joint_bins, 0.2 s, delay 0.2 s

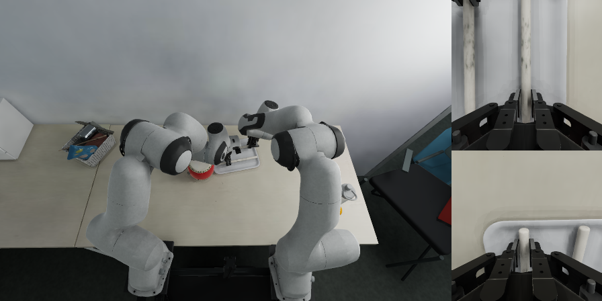R joints 10 41 3 -107 19 146 27, 603 -134 33, -5 20 -98, -97 -25 0, 13. L joints -22 34 -10 -125 -13 166 13, 491 -17 32, 5 -20 -98, -97 -26 0, 13. Camera -126 -7 1170, 51 1 -86, 4 -100 2

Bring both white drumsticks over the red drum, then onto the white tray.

128 128 128 128 128 128 128 107 128 128 128 128 128 128 130 108
